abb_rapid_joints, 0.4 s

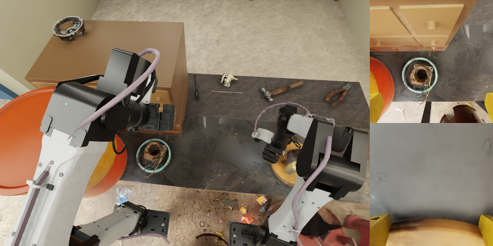R joints -12 125 71 -40 7 -74, 339 -299 14, -8 -9 -99, 89 -46 -3, 80. L joints -15 77 97 -84 -7 -13, 272 161 384, 47 2 -88, 1 -100 -2, 94. Camera 56 9 795, 44 11 -89, 13 -99 -6
T_ROB_R: MoveAbsJ [-12.2,124.7,71.4,-40.4,6.8,-74.4], vmax, fine, tool0;
T_ROB_R: g_MoveTo 80.4;
T_ROB_L: MoveAbsJ [-14.9,76.6,97.5,-84.1,-7.4,-12.7], vmax, fine, tool0;
T_ROB_L: g_MoveTo 94.0;

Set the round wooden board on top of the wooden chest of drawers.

T_ROB_R: MoveAbsJ [-19.9,126.6,74.9,-41.7,8.3,-75.5], vmax, fine, tool0;
T_ROB_R: g_MoveTo 79.7;
